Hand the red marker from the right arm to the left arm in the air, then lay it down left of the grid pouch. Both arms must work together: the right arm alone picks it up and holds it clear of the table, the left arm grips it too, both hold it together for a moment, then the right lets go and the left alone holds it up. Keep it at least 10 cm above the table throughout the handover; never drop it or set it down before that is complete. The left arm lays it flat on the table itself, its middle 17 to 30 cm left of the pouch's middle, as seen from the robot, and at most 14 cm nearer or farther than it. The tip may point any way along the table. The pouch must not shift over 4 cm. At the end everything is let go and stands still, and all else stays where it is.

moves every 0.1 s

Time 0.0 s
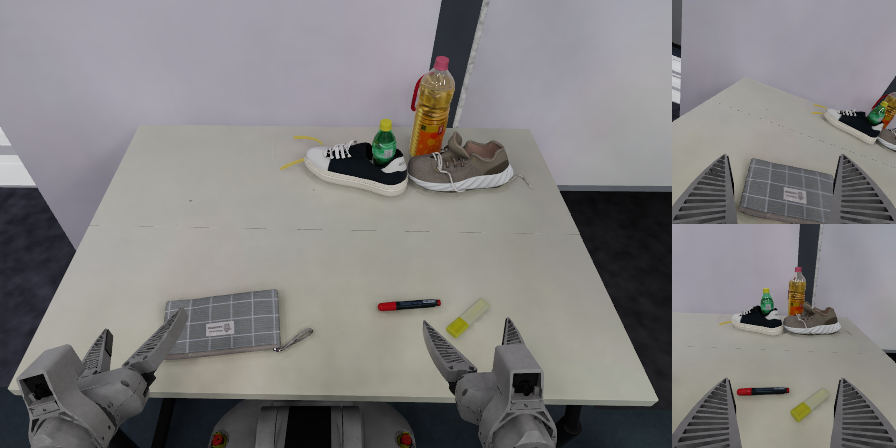C547 R554659349496536593600497505119e567620186 L429659347503537593594467510119e393608189

R498503506499497498500
R496506513497495496500
R493509523495490493493
R491509530494487490493
R490508535492485488493
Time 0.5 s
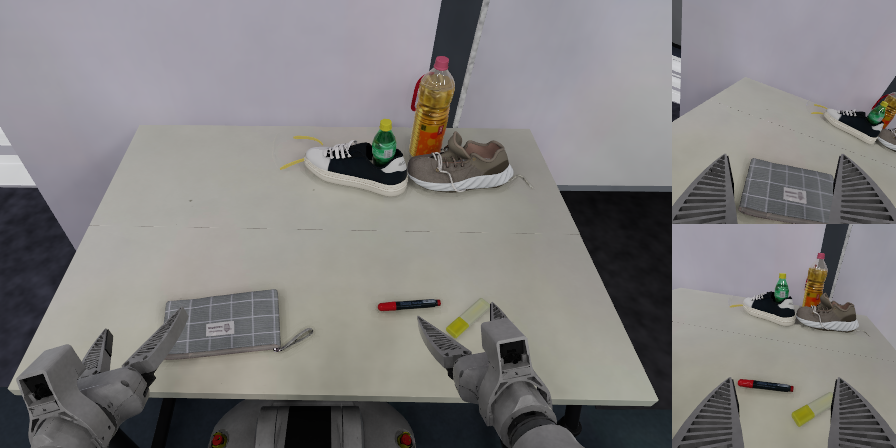C547 R552664356489544589598489517112e575632197 L429659347503537593594467510119e393608189

R490506538491483486500
R493501538490483485495e555522607
R496497536490483485500e555499611
R502492535490483484494
R501492531489483485500
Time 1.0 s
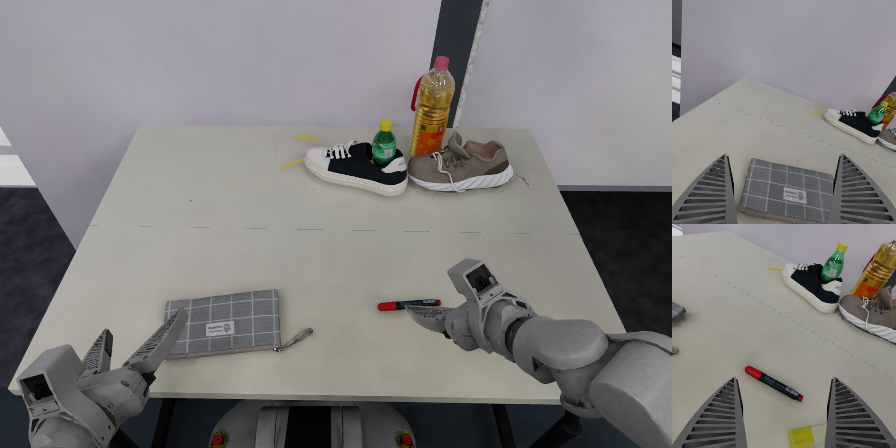C547 R546669370476566571583477550103e599640247 L429659347503537593594467510119e393608189

R505487529489484485495e544432583
R508485526490485486500e541411567
R514481526493487488495
R513477524494488490500
R510474525496489491494
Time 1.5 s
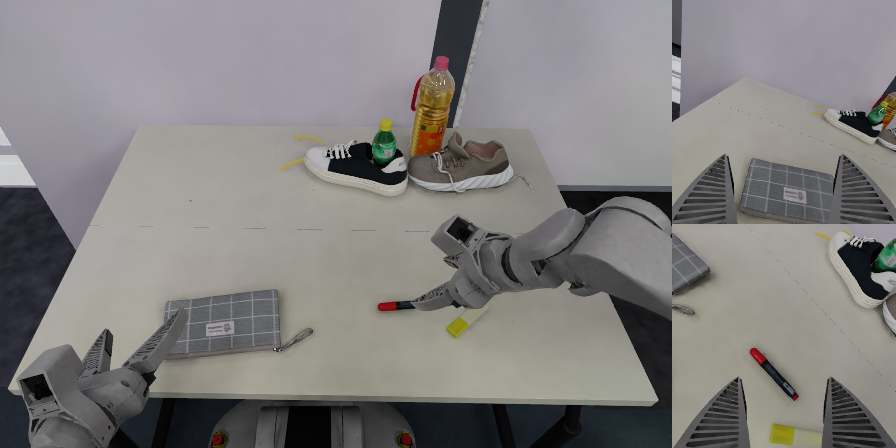C547 R547671377475586544559477578094e613609280 L429659347503537593594467510119e393608189

R505475522495487492500e492482542
R501474521495486494495
R501475519494486494500
R499477518494483494495
R497479517494481494500
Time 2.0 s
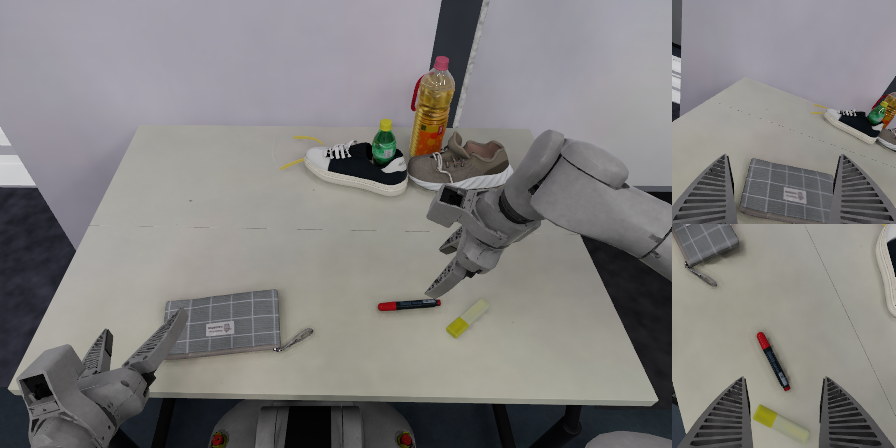C547 R548668381477595522533486593085e609601296 L429659347503537593594467510119e393608189

R499482515493479494494
R499486512492478494500
R500490510493478494495e488458526
R501485514496479494500
R503499517499484496494
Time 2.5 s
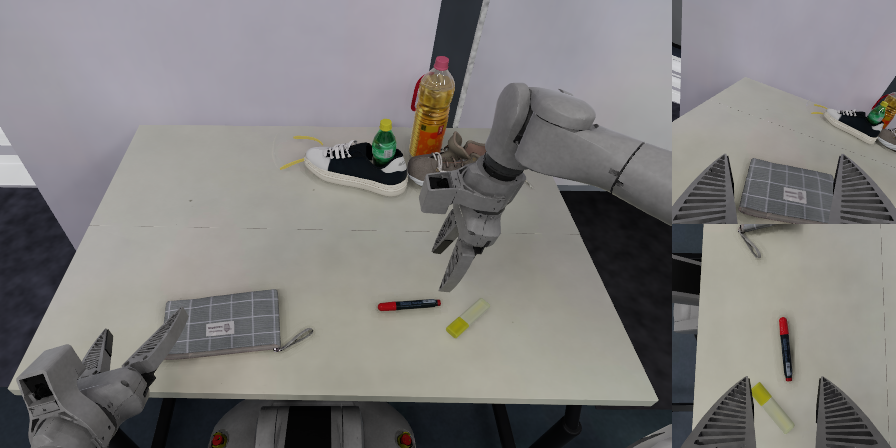C547 R550669383484599499496500600076e603588308 L429659347503537593594467510119e393608189

R504523511500489498500
R505546500499494499495e497507502
R503553496e498509500
R499534501500499500495
R499525499
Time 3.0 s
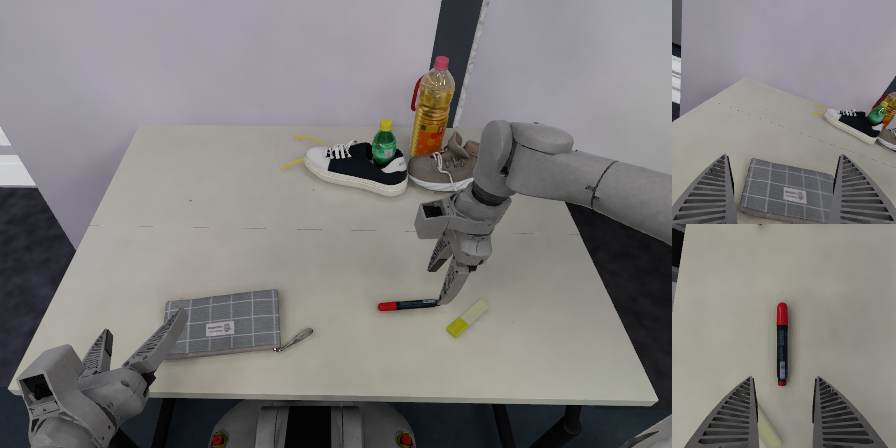C547 R551686385486599498489500599068e602590310 L429659347503537593594467510119e393608189

R498514498
R499506497
R499502499
R499501499
R499501499
R499501499
R499501499
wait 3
R499507499
R498513499
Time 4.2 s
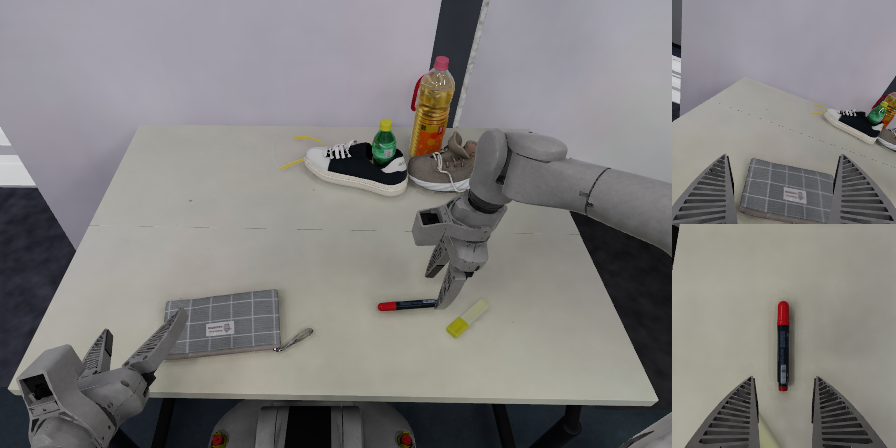C547 R551690384486599498488501599066e601592310 L429659347503537593594467510119e393608189

R498518498500500500491
R497520499500500500491
R498518498499500500487e497501503
R498515498499500500492e497498503
R498505504501500500488
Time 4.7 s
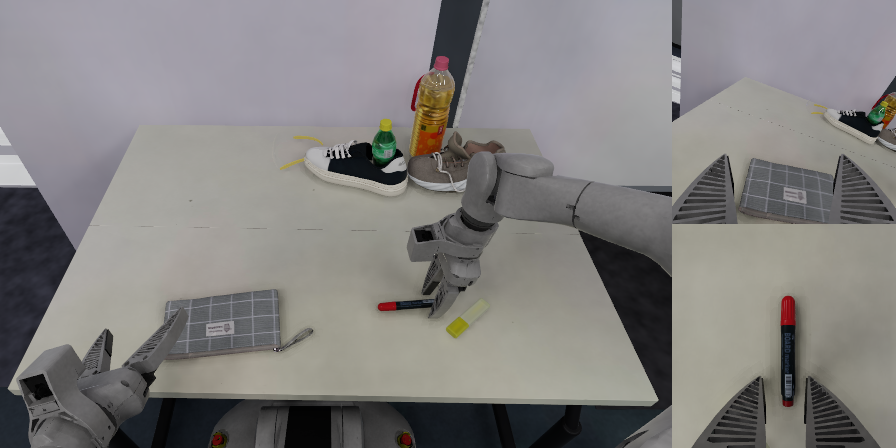C547 R550700383486599497489502599046e600594311 L429659347503537593594467510119e393608189

R499503503501500500492
R500501502501500500460
R500501500500500500461
R501500500500500500481
R501500500500500500485
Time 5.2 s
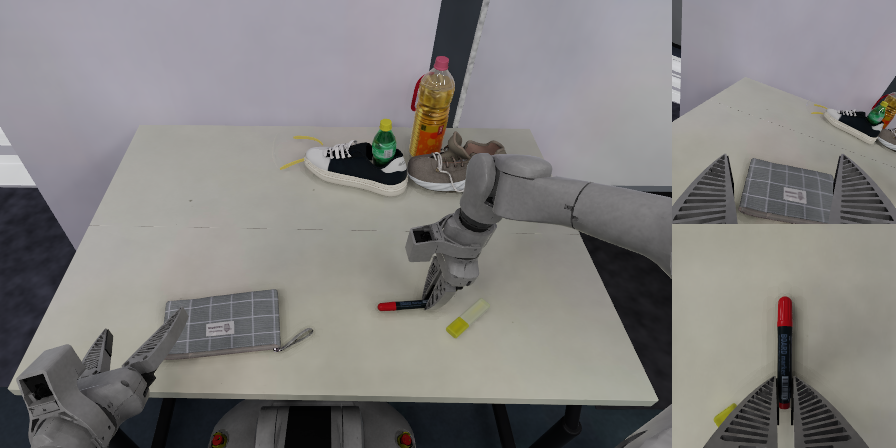C547 R549700384486599497488501599016e600594311 L429659347503537593594467510119e393609190

R501500500500500500485
R501500500500500500485
R500490500500501500490 L505499504500501499494
R500481500 L510498508501501498494
R493468503498507505490 L518496516501502496491
R487461506497513510490 L524496521501503495494
R483463509496517512490 L531493526502504494492
